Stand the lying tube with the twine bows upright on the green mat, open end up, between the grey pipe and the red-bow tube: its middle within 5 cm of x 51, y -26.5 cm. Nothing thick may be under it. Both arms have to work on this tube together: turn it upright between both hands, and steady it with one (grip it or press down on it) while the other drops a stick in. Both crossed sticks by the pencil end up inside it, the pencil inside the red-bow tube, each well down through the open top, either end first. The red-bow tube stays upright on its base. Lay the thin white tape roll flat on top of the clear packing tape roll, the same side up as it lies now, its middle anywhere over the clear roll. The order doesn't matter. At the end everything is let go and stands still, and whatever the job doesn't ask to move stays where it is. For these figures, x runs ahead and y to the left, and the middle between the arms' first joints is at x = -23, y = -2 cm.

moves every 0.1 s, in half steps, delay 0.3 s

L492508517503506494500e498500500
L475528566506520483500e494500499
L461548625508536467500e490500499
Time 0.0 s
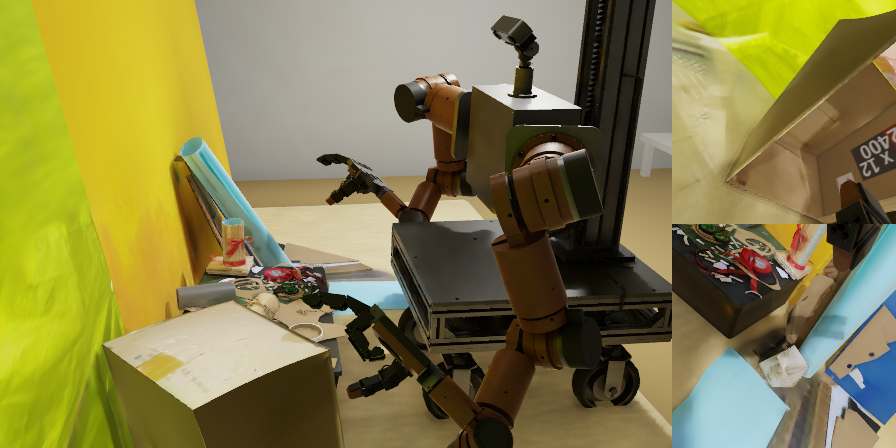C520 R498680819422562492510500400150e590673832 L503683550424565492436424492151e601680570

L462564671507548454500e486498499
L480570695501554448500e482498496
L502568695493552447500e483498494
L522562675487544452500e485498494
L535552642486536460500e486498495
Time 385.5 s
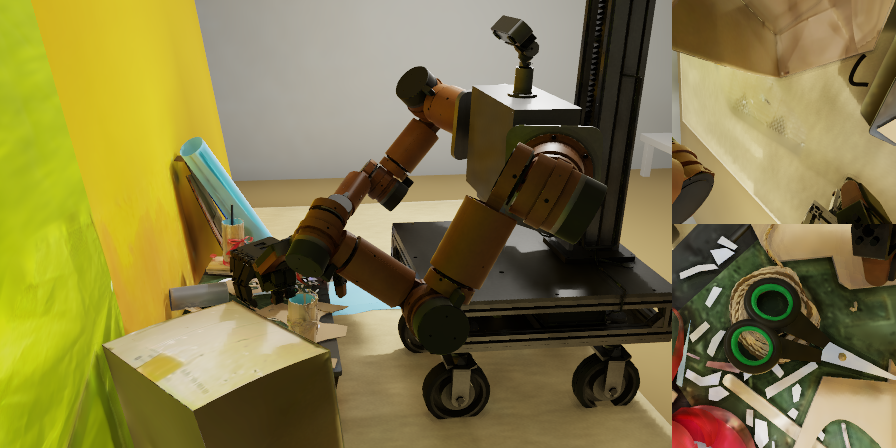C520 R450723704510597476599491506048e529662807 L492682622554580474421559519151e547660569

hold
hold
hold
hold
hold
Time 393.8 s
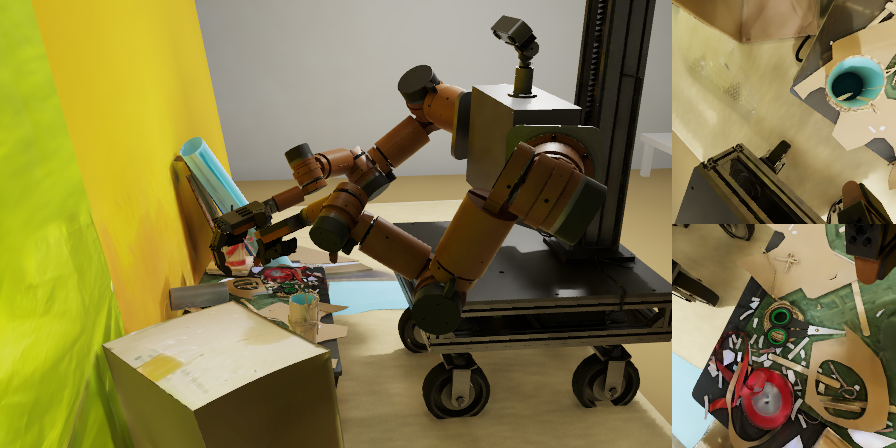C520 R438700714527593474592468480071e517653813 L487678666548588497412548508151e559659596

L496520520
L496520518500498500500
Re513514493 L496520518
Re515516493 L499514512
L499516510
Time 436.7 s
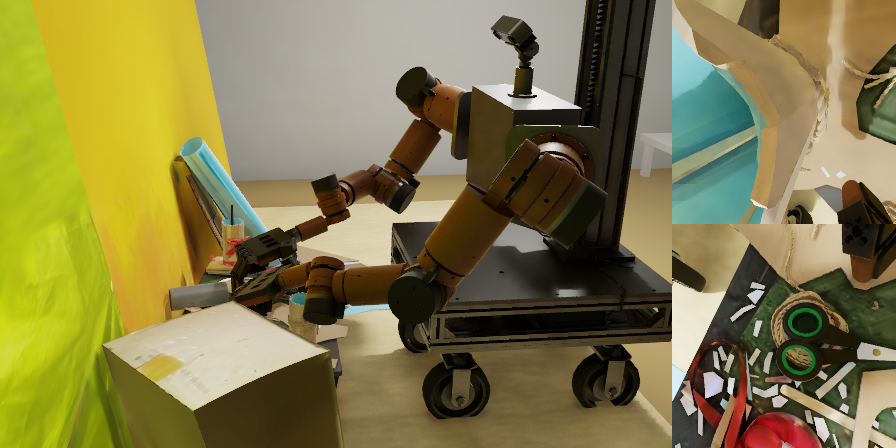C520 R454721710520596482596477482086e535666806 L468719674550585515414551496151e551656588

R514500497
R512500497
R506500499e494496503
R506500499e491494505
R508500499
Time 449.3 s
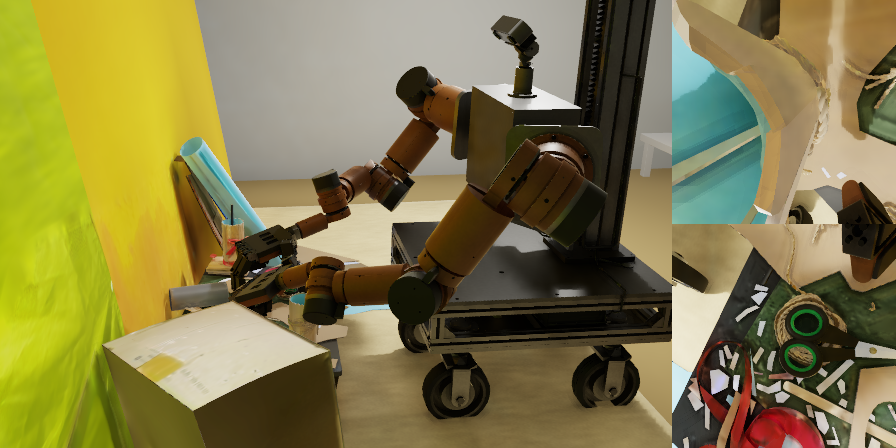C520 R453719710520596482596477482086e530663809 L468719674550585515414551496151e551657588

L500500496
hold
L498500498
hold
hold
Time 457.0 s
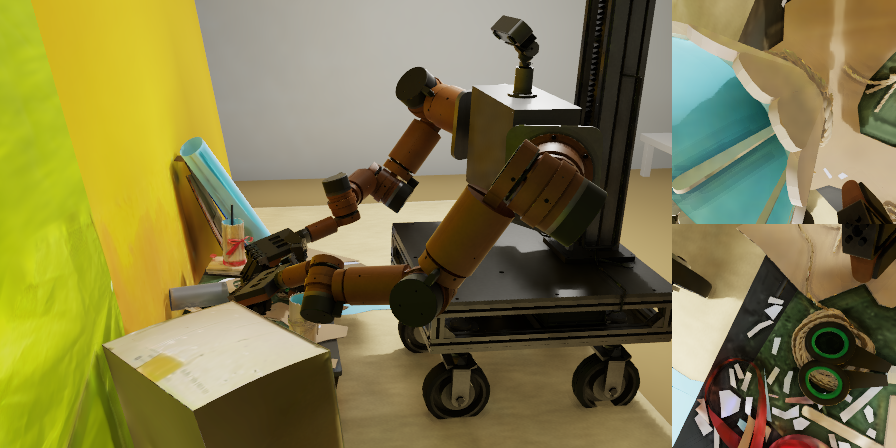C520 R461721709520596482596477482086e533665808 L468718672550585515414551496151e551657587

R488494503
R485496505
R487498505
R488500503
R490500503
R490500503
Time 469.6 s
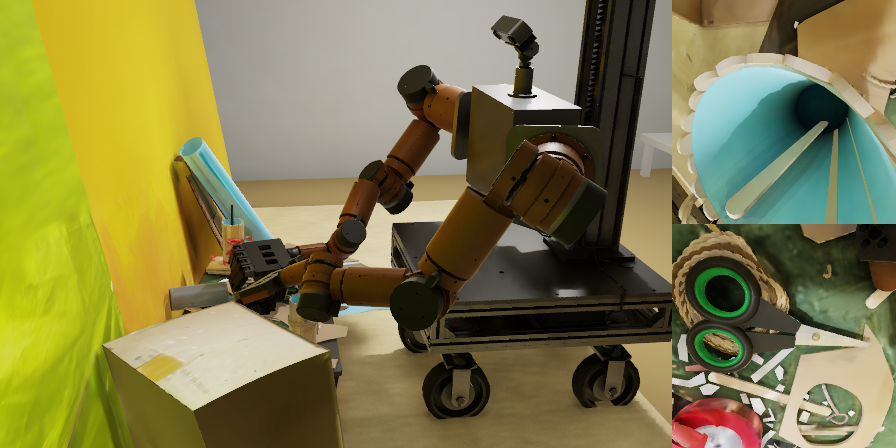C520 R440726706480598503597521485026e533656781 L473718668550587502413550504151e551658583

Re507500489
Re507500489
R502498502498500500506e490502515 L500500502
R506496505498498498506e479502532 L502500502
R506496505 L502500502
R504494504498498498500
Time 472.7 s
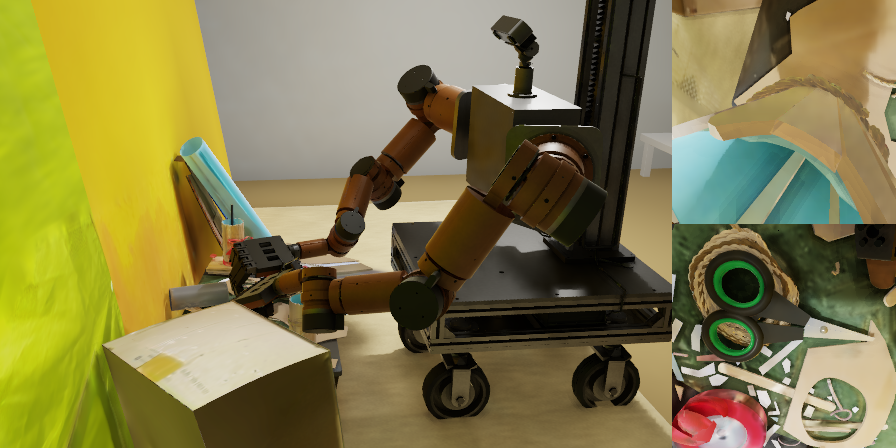C520 R442725707482598501598518487032e527655790 L472719667554583509416554509151e550658583

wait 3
L500500498502500498500
R498502500 L498500498504500496500
L498500498504500496500
L498498498506500497500
hold
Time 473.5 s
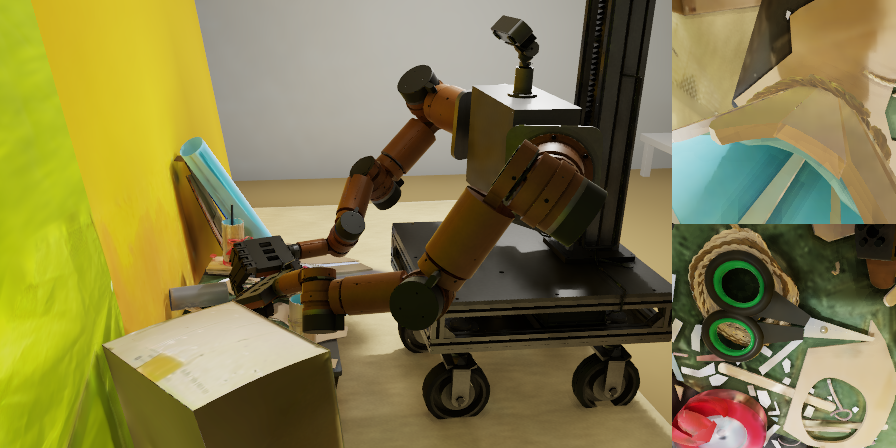C520 R441725707482598501598518487032e527655789 L472719667555583510417554509151e550658583

hold
hold
hold
hold
hold
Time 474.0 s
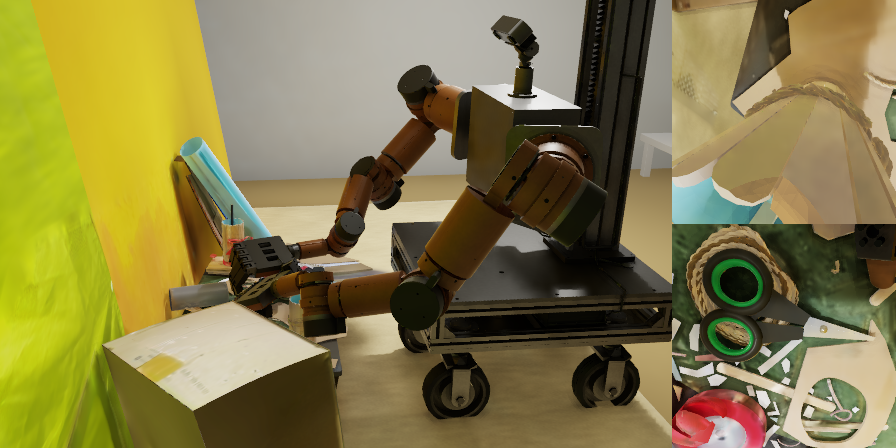C520 R441725707482598501598518487032e527655789 L472719667557582512418556511151e550657584

hold
hold
L502498500496500502500
R500500502 L502496502493500505500
R502500504 L502498504489500509500
R502500504 L505500509489500509500
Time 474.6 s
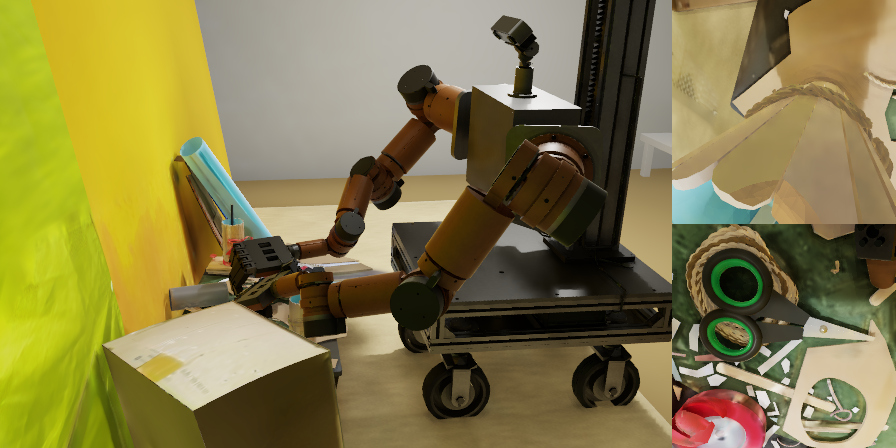C520 R441725707482598501598518487032e527655789 L472719667557582512418556511151e550657584

L503500506491500507500
L503502506491500505500
L503502506493500507500
L503500506495500506500
L502502504496500504500
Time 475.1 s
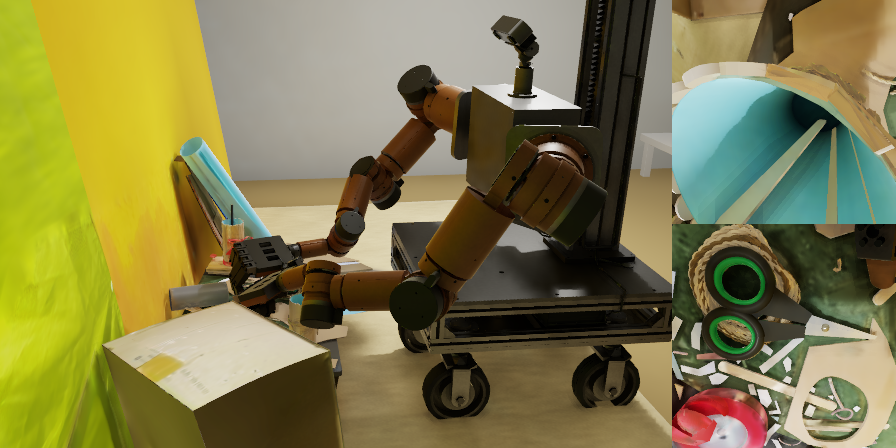C520 R442725708482598501598518487032e527655790 L473719668552585506415552506151e551658583

L500502502
L500504502
hold
L502502500
L502502500
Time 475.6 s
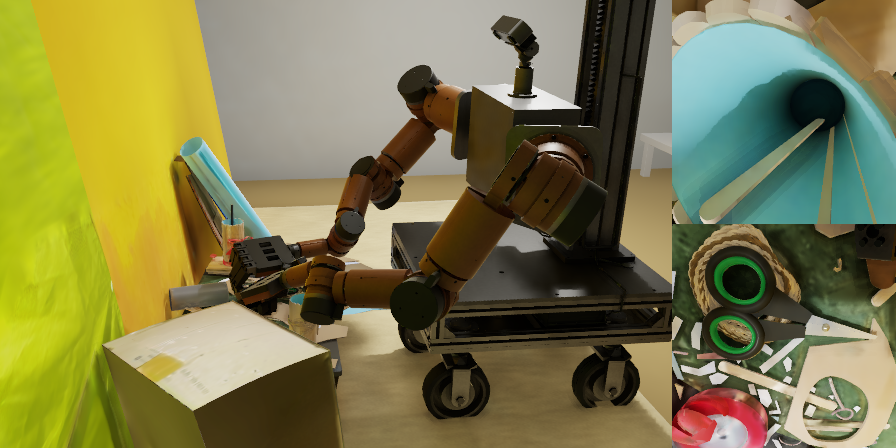C520 R442725708482598501598518487032e527655790 L473720669548587502413548504151e552659584

hold
L498500500502500496500
L498498498507500495500
L498496498
L498498498504500496500
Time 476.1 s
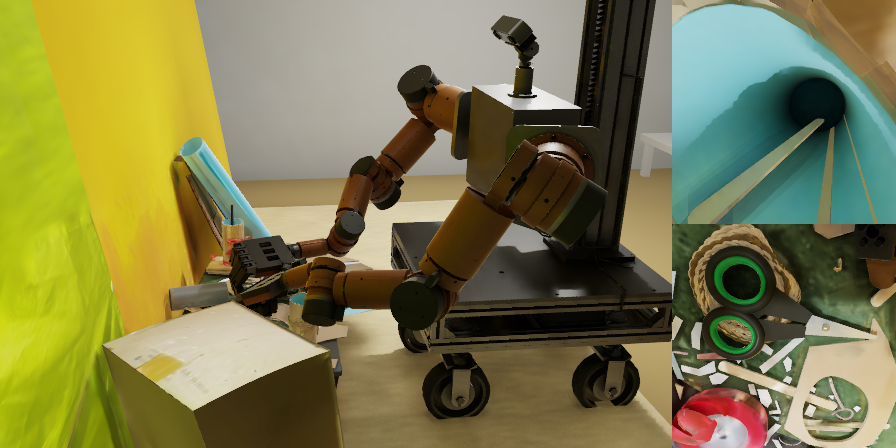C520 R442725708482598501598518487032e527655790 L473720669549587502413549505151e552659584

L498498498507500495500
L498498500504498496500
L498498500504498496500
L498496498507500495500
Re492492499 L498496498505500494500
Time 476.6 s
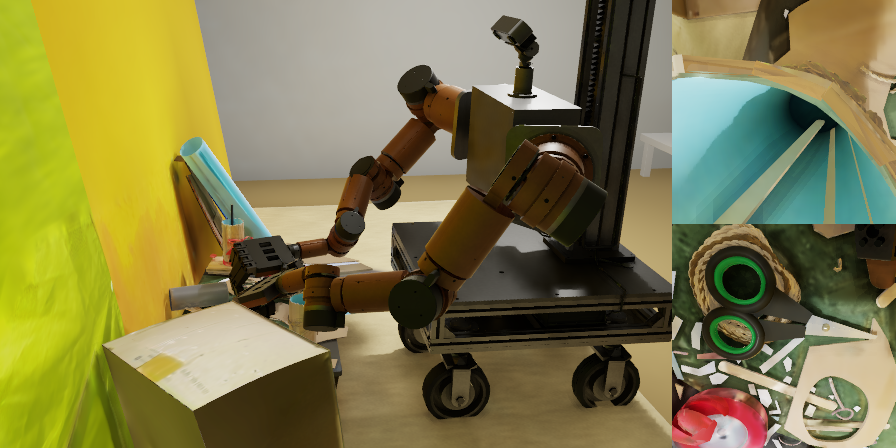C520 R442725708482598501598518487032e527655790 L473720669552585507415552508151e551658584

Re492492499
hold
hold
hold
hold
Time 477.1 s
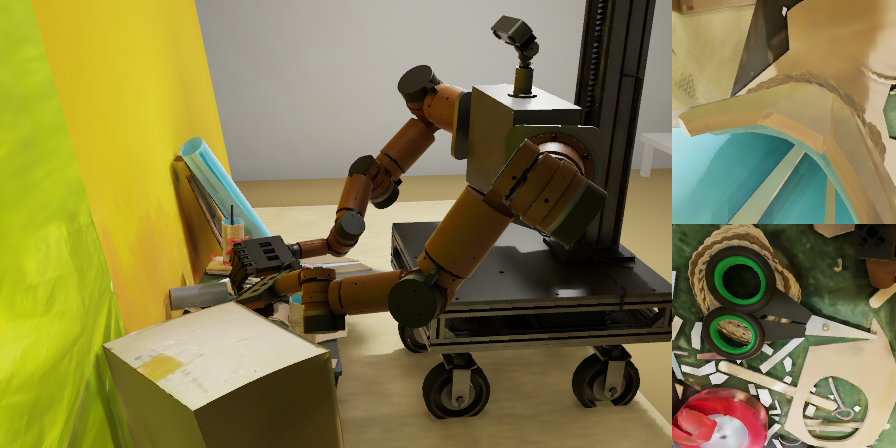C520 R442725708482598501598518487032e526654790 L472719668555583510417554510151e550657584

hold
hold
hold
R502500502 L500496500
L500490500
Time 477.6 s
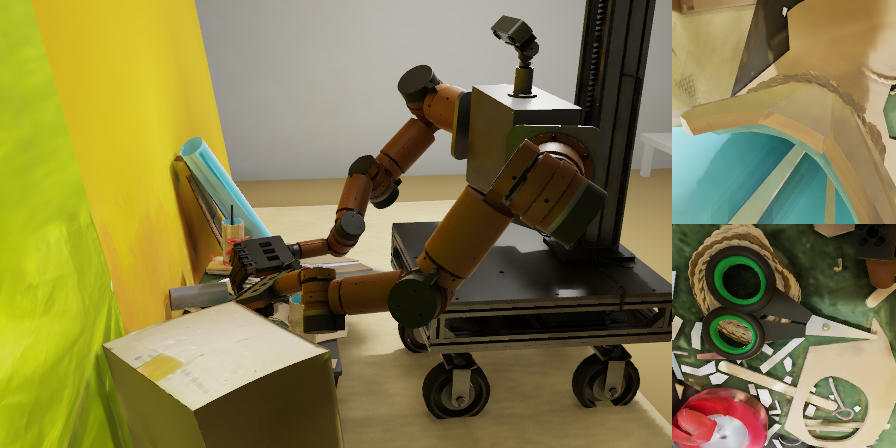C520 R442725708482598501598518487032e526654790 L472719668555583510417555509151e550657584

R502502502 L500490500
R502502504 L500492500496500504500
R503500506 L500494500491500507500
R502500504 L500498502491500509500
L499502506491500507500
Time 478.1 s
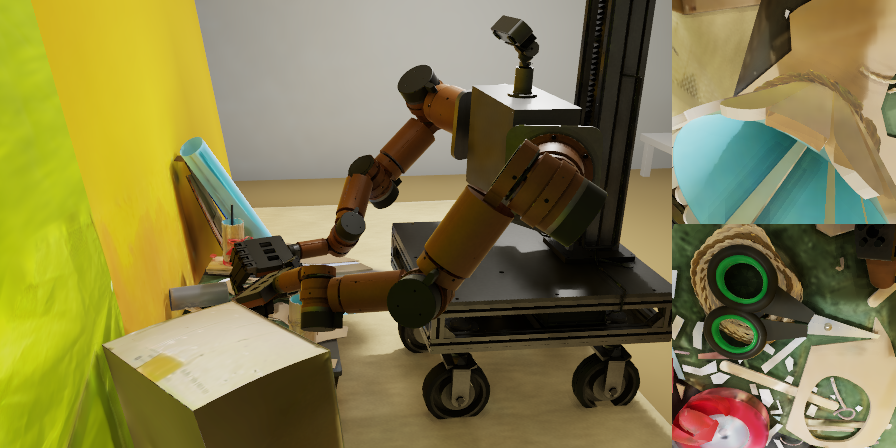C520 R442725708482598501598518487032e526654790 L472718668555583510417554509151e550657583

L501504506493500505500
L502502504
L504504502498500502500
L502504502
L502504502
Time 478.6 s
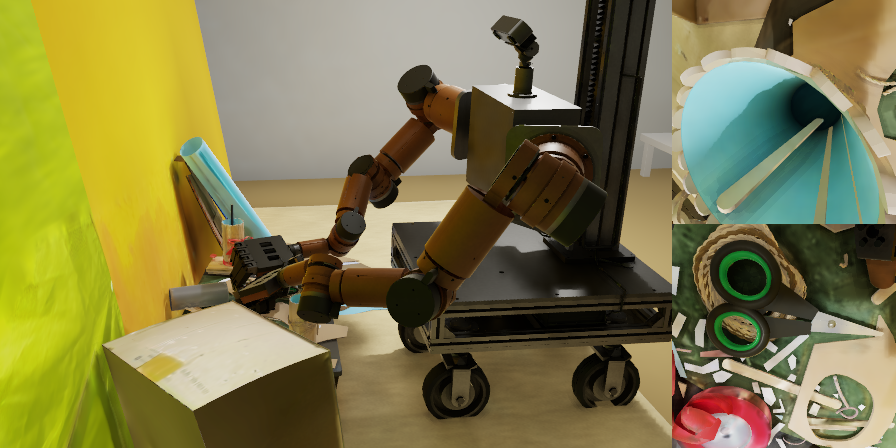C520 R442725709482598501598518487032e525654791 L472718669550587504413550505151e550657583

L500504502
L500504502
hold
L502502500
L500504500
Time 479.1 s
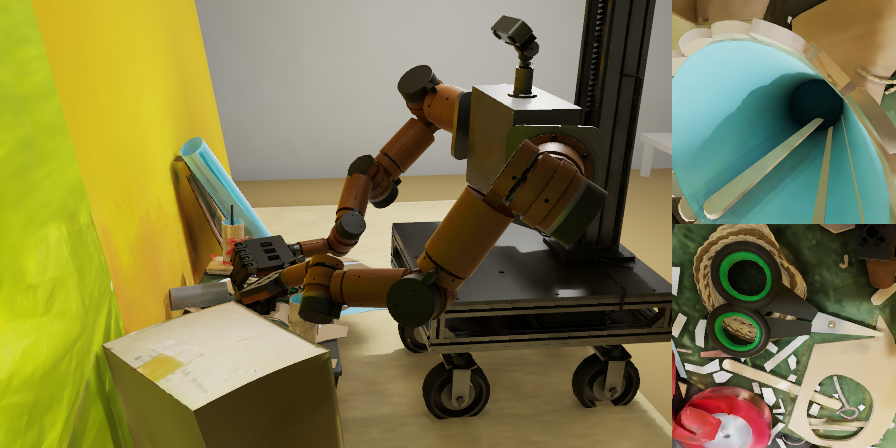C520 R442725709482598501598518487032e525655791 L473719669549587503413549504151e551658583

hold
L502504500
L502504500
hold
L500502500
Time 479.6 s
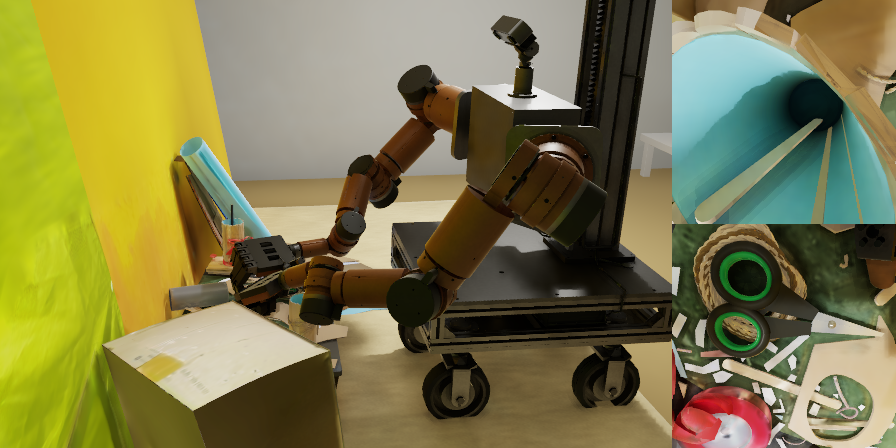C520 R442725709482598501598518487032e525655791 L473720669549587503413549504151e551658584

hold
L500500498
hold
hold
hold
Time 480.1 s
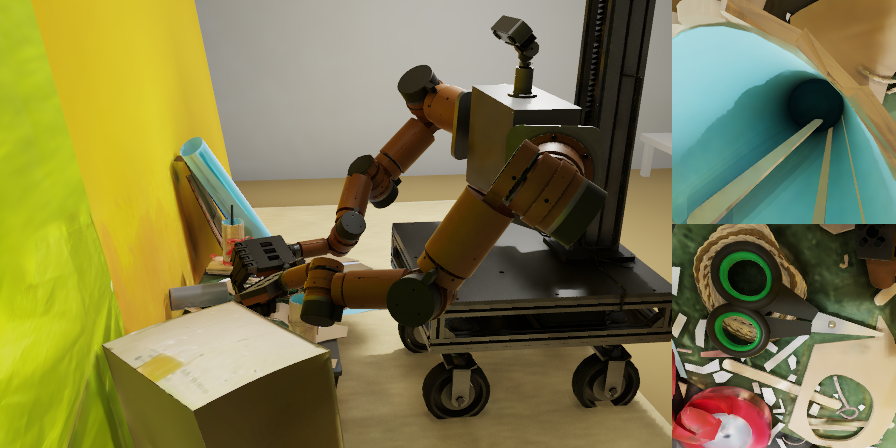C520 R442725709482598501598518487032e525655791 L473720669549587503413549504151e551658584

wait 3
L500502500
hold
L498502500
L496502500
L496500500
L496500500
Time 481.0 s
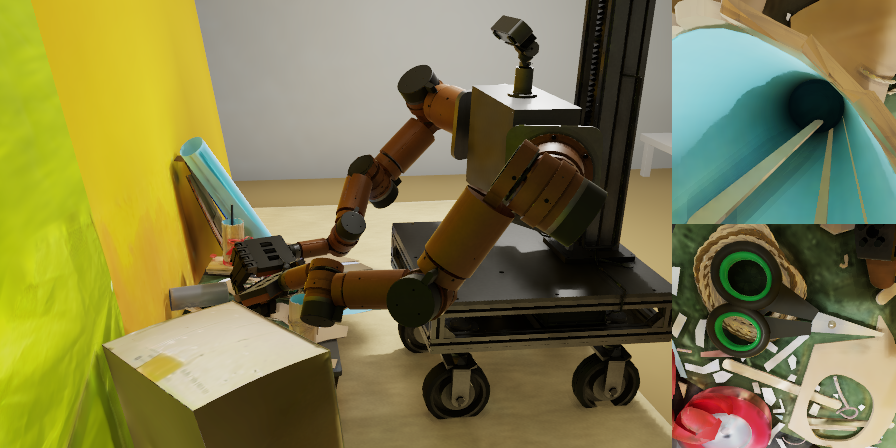C520 R442725709482598501598518487032e525655791 L472720669549587503413549504151e551658583

L496500500
L496500502
L496500502
L496500500
L496500500
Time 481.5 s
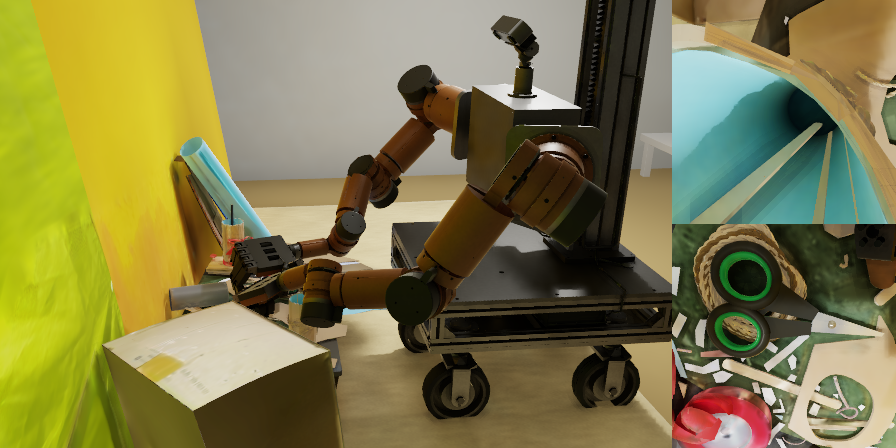C520 R442725709482598501598518487032e525655791 L471720669549587503413549504151e550657584

L496500502
L496500502
L496498500
hold
hold
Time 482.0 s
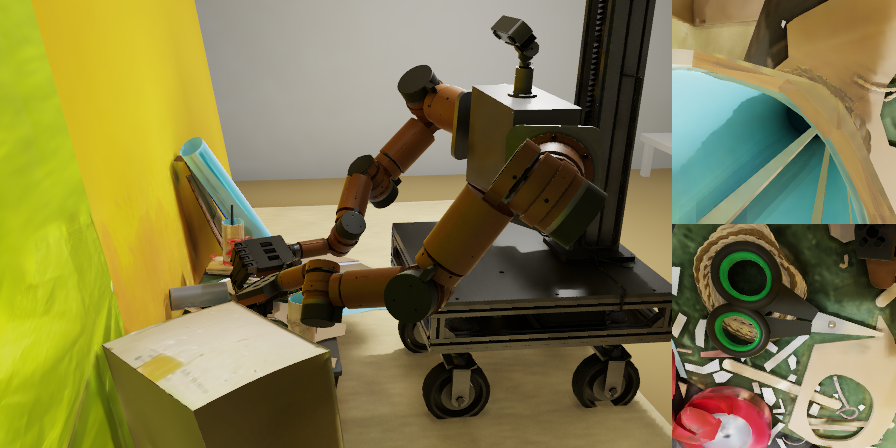C520 R442725709482598501598518487032e525655791 L470721669549587503413549504150e549656585

hold
hold
hold
hold
R500486500 L500494500
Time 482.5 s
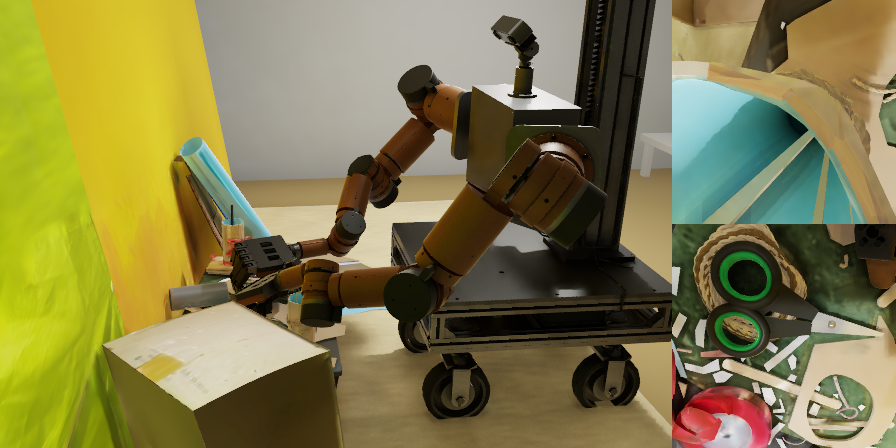C520 R442725709482598501598518487032e525654792 L470720669549587503413549504150e549656585

R500472500 L500486500
R497460506 L500480502502502498500
R497454512 L502476502504502496500
R496466518 L505484509
R498480520 L507496513502500498500
R498484520 L508498515
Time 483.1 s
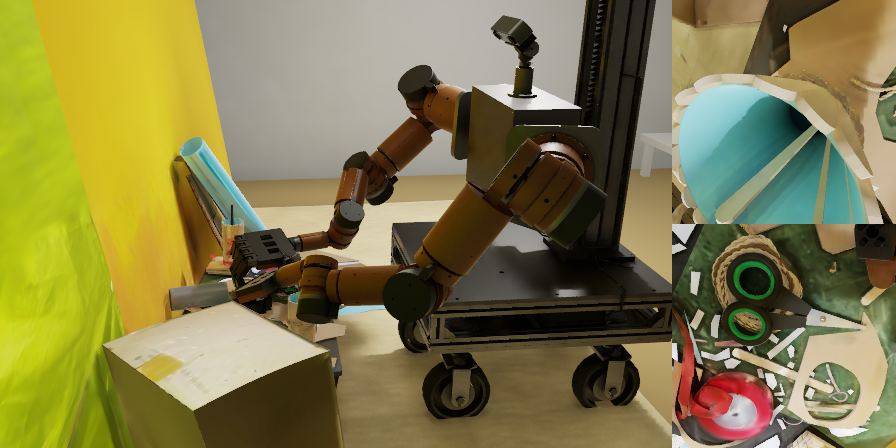C520 R442718710482598501598518488032e521653797 L470717670551586504414550506150e548655584

R496488518 L509496513
R497492514 L507498511502500498500
R499496506 L507500511
L509500513
L509500513502500498500
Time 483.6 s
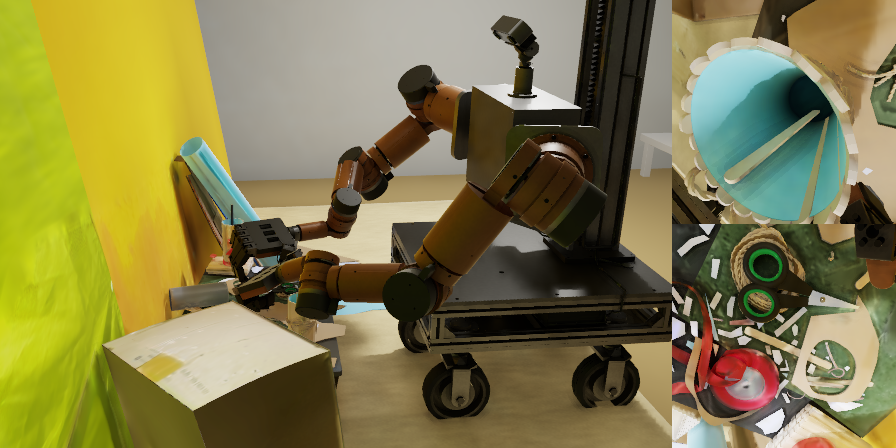C520 R441713714482598501598518487032e518651805 L472715672552585506415552507150e549655585

L509500513
L505500509
L505500507
L505502509
L505502509502500500500
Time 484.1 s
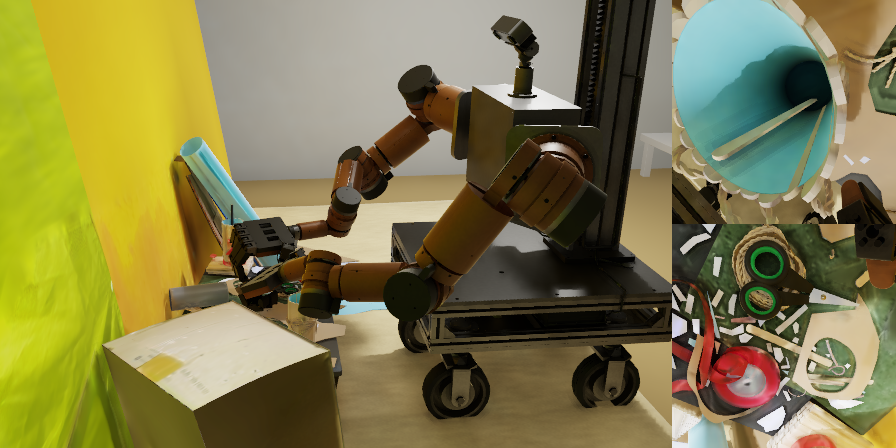C520 R441713715482598501598518487032e517651806 L474716675553584507415553507150e549655586

L505500509
L505502507
L505502507e494494495
L504500504e492494495
L502500502500500498500
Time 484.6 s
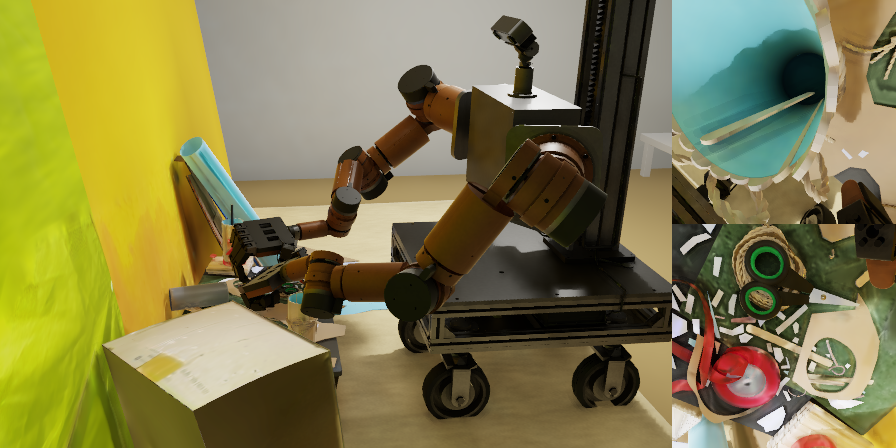C520 R441713715482598501598518487032e517651806 L475716677553584508415553508150e550656587

L504502504
L503502506
L502500504
L502500504
L504500504
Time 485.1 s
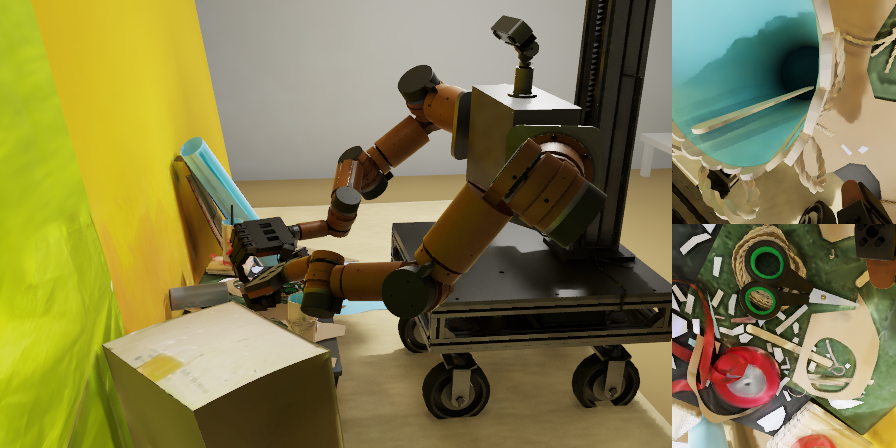C520 R441713715482598501598518487032e517651806 L476716679554584508416554508150e549655587

L504500504
L504502504
L504502504
L504500504
L504500504
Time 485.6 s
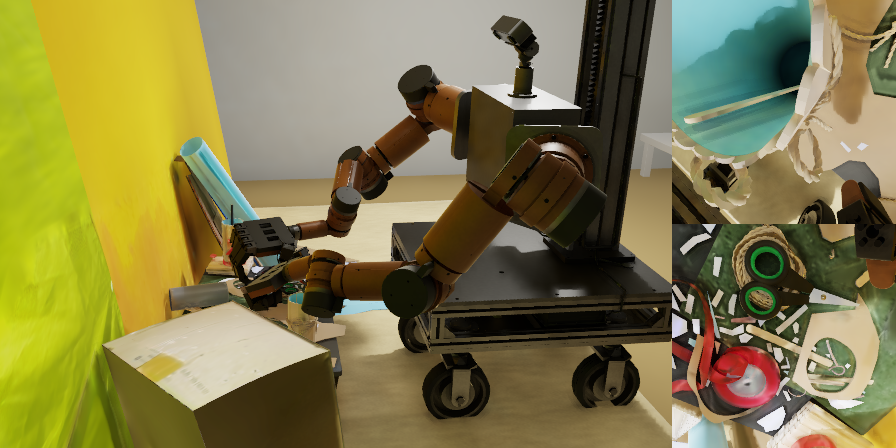C520 R441713715482598501598518487032e517651806 L477716680554584508416554508150e550655588

L502500504e492494495
Le493494493
hold
hold
hold
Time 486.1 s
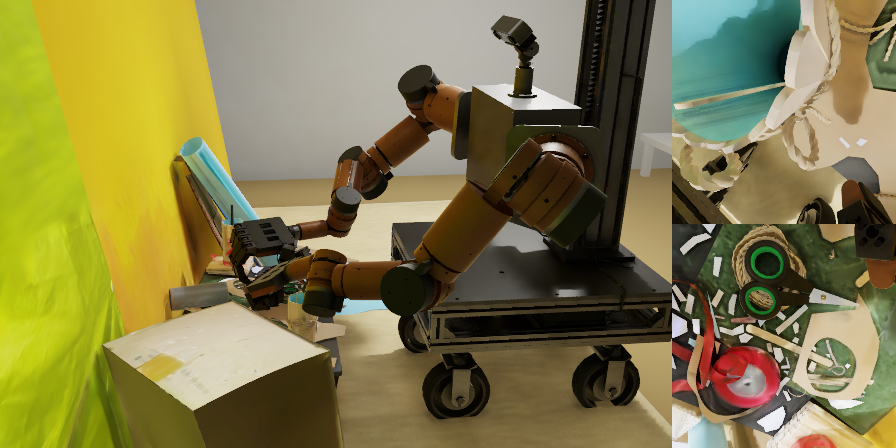C520 R441713715482598501598518487032e517651806 L477717681554584509416554508151e549655588

hold
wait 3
L500504500
L500508500
L502504500
L502504500
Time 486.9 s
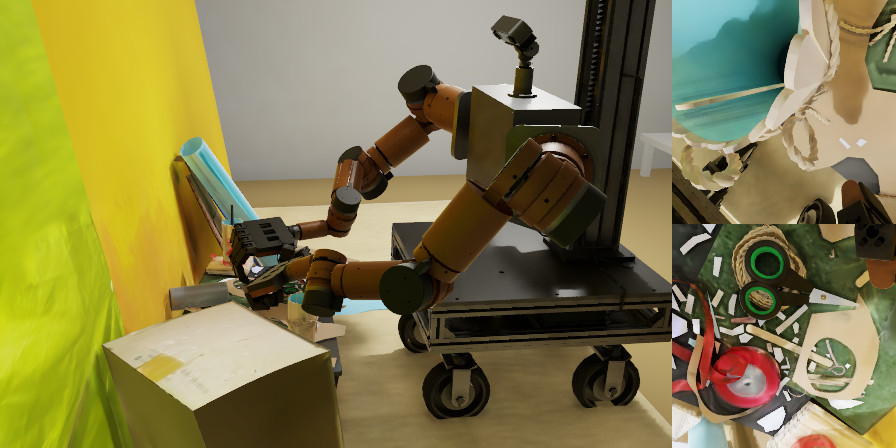C520 R441713715482598501598518487032e517651806 L477717681554584508416553508151e549654587

L500506500
L500504500
L500504500
L500504500
L498504500
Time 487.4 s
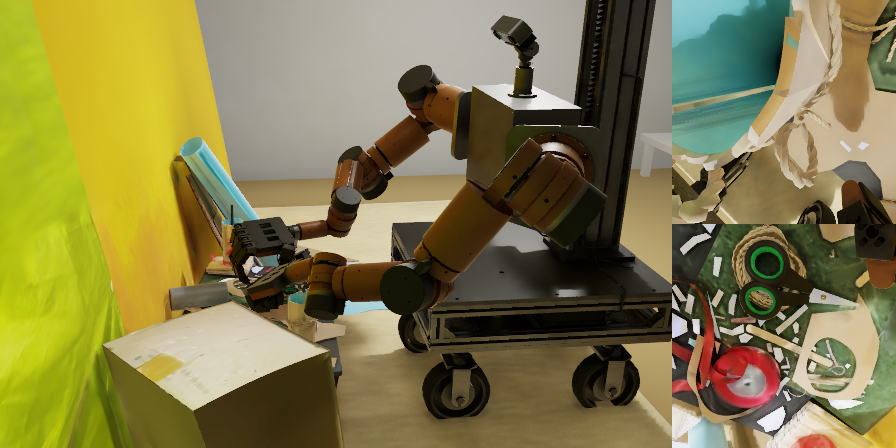C520 R441713715482598501598518487032e517651806 L477718680554584508416554508151e549654588

L496502500
hold
L496500500
L494500499
L496500502
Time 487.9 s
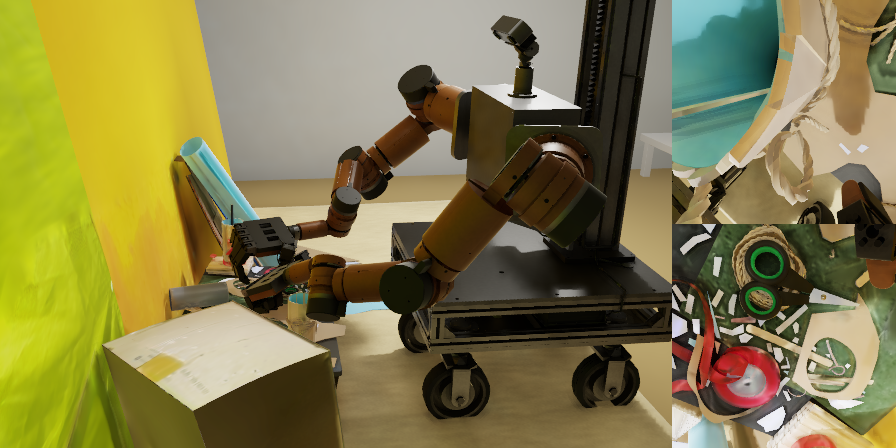C520 R441713715482598501598518487032e517651806 L477719680554584508416554508151e549654589

L496500502
L496498500
L496498500e492492495
hold
hold
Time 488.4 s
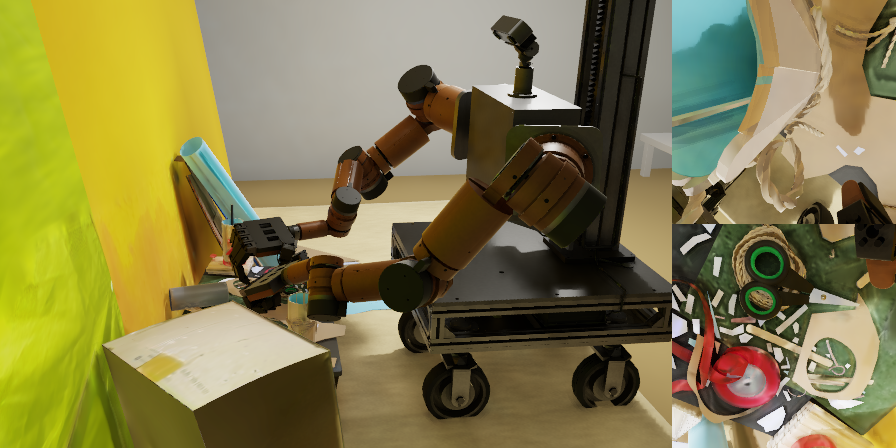C520 R441713715482598501598518487032e517651806 L476719680554584508416554508150e549653590

hold
hold
hold
hold
L498498496
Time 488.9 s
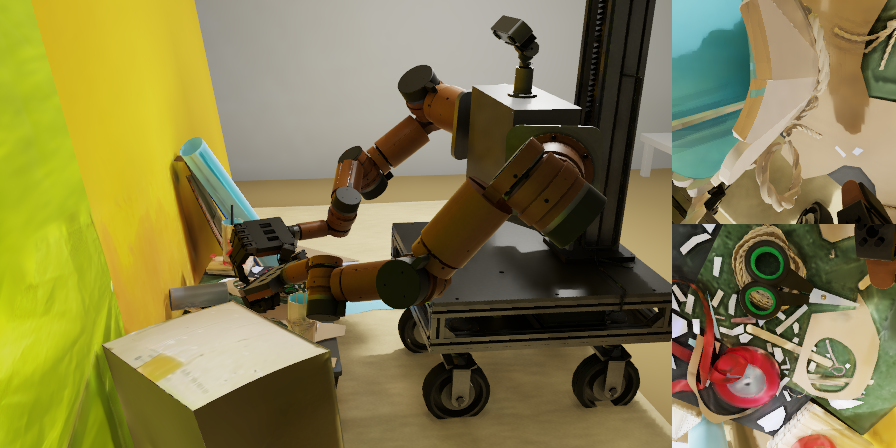C520 R441713715482598501598518487032e517651806 L475719680554584508416554508151e548652589

L499494492
L497496488
L497500488
L499502490
L499502494
L498502496
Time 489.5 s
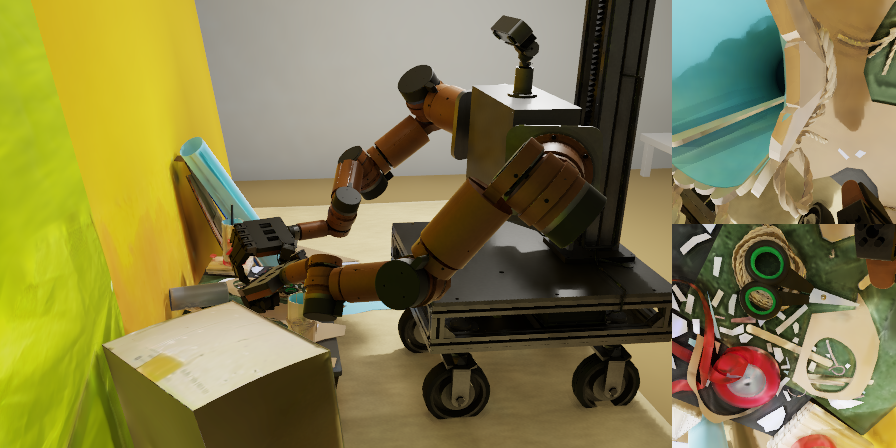C520 R441713715482598501598518487032e517651806 L475718679554584508416554508151e547653587

L500504496
L498504498
L498504500
L496500500
L494500499
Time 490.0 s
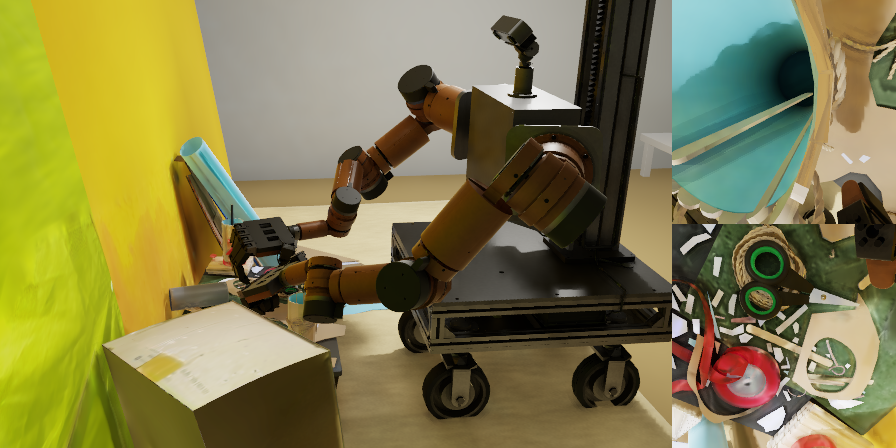C520 R441713715482598501598518487032e517651806 L475719677554584508416553508151e547653586

L494500499
hold
hold
L496500500
L494500499
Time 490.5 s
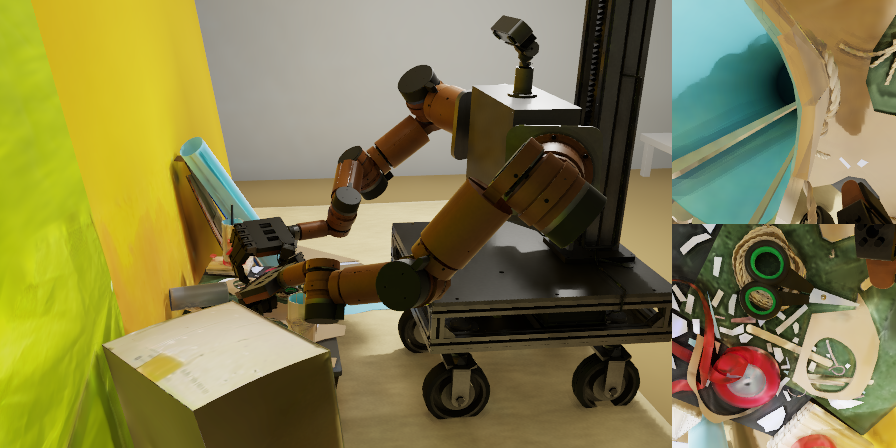C520 R441713715482598501598518487032e517651806 L474719677554584508416554508151e547653587

hold
L498500500
L496500500
L494500499
L496500500
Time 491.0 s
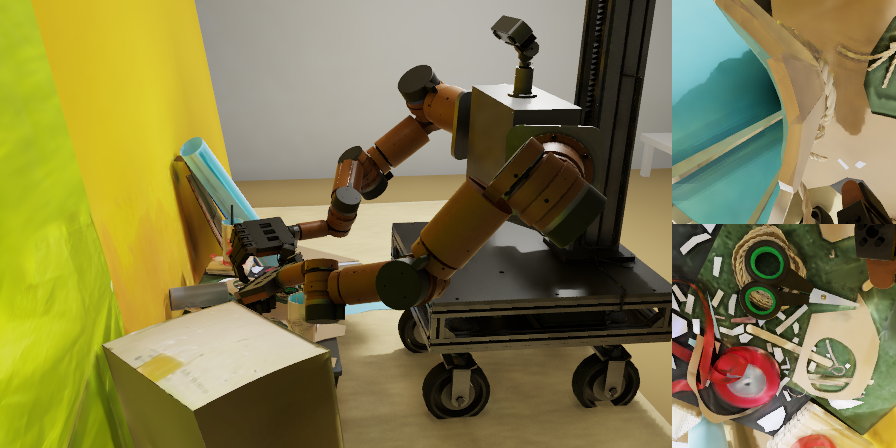C520 R441713715482598501598518487032e517651806 L473719677554584508416554508151e547652588

L498498500
L496498500
L496500500
hold
hold
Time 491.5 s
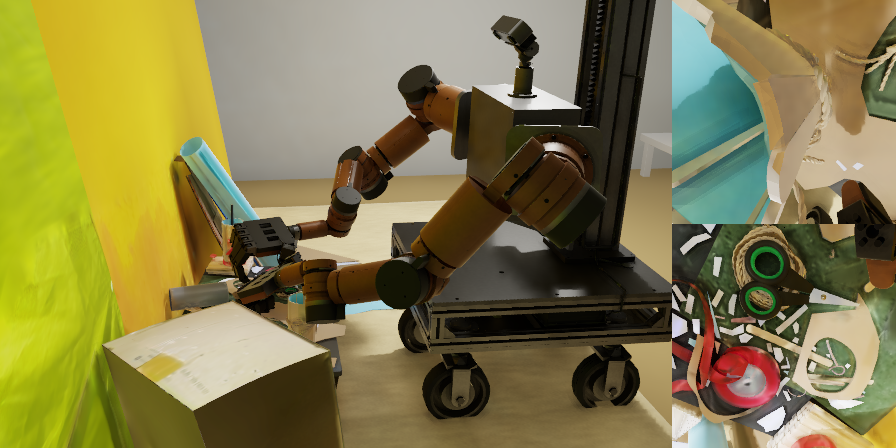C520 R441713715482598501598518487032e517651806 L472719677554584508416554508151e547652589

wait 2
R507502495493504491506
R513504487487508487506
R516504484486508484511
R518506484486508482509
R516506486488510485500
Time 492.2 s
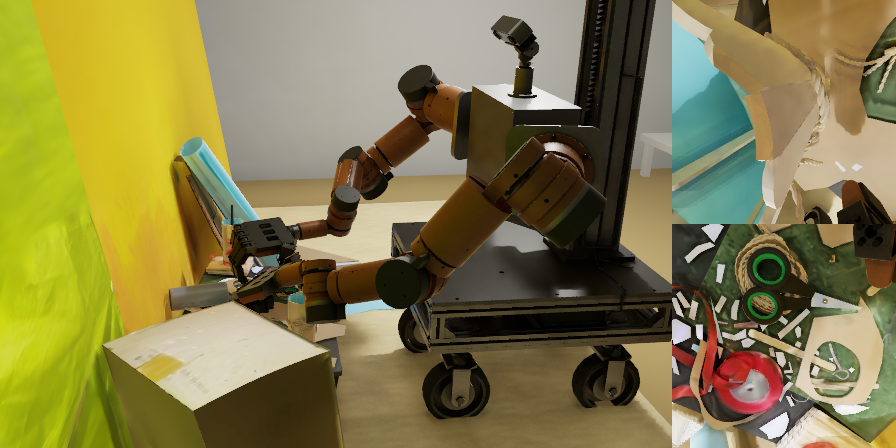C520 R442713714486599498598514485038e518651805 L471719677554584508416554508151e547651590

R509504491493506491500
R509502491493504493510
R511504491491506489510
R511504491491506489500
R509502491491506491500
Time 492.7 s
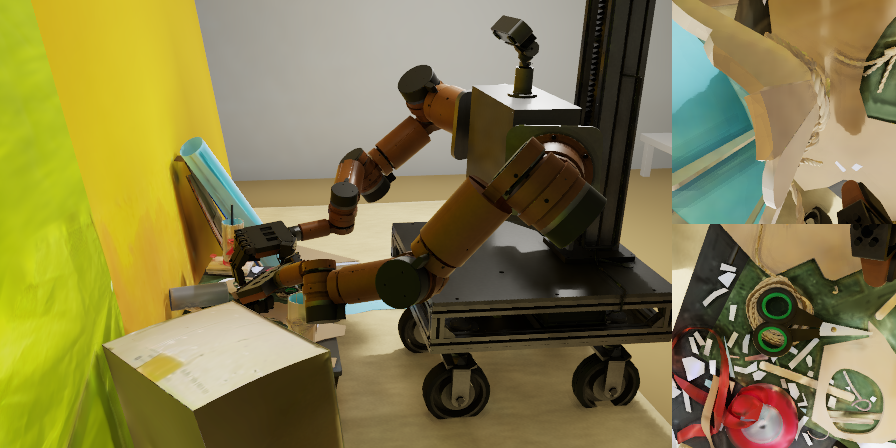C520 R446715711498599488597499477052e519652803 L471719677554584508416554508151e547651590

R509504493493504493500
R505506494494502495500
R503510494
R503510494498502496500
R504508496
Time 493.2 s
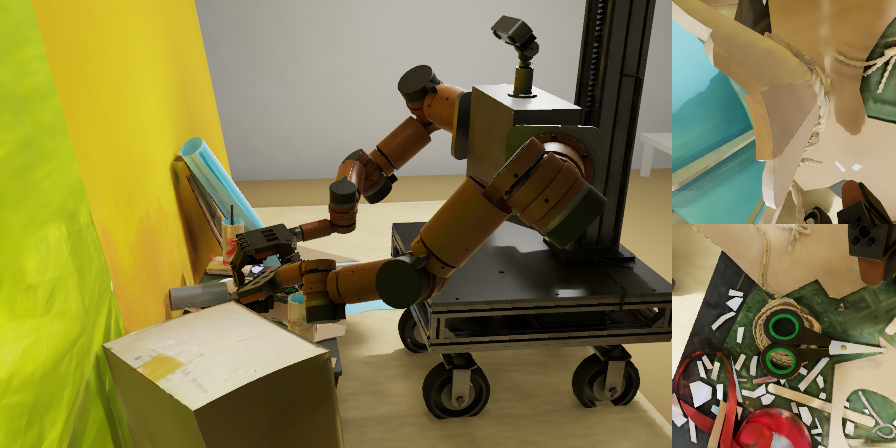C520 R448716709505598480596489473058e520652801 L471719677554584508416554508151e547651590

R502506496498502498500
R502506496
R502506498
R500504500498500498500
R500504498
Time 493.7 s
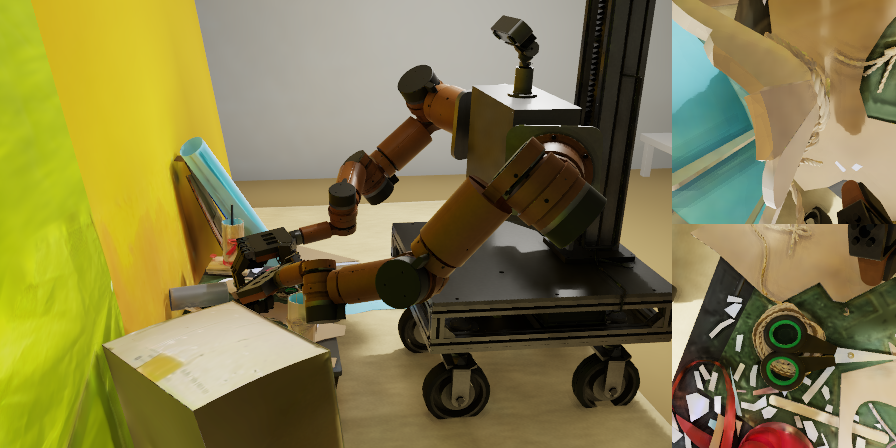C520 R449718708507597478595486471058e520653800 L471719677554584508416554508151e547651590

R498504500
R500504498
R500504498
R500504498
R500504500
